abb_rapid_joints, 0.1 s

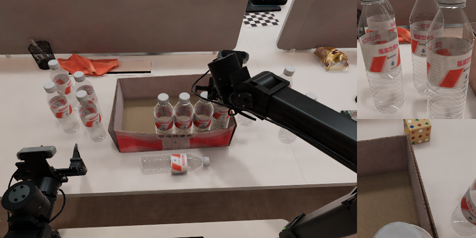R joints 34 84 77 -36 34 27, 385 -160 244, 80 -13 -58, -15 -99 1, 32. L joints 2 2 0 -1 -3 0, 248 309 154, 100 4 -7, 4 -100 0, 87. Camera -119 8 714, 64 -4 -77, -5 -100 1
T_ROB_R: MoveAbsJ [34.3,84.4,76.9,-35.9,34.3,27.4], vmax, fine, tool0;
T_ROB_R: g_MoveTo 32.4;
T_ROB_L: MoveAbsJ [1.6,1.8,0.3,-1.2,-3.0,0.5], vmax, fine, tool0;
T_ROB_L: g_MoveTo 87.4;

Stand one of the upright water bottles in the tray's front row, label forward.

T_ROB_R: MoveAbsJ [34.8,81.4,73.5,-30.8,38.4,28.0], vmax, fine, tool0;
T_ROB_R: g_MoveTo 0.0;
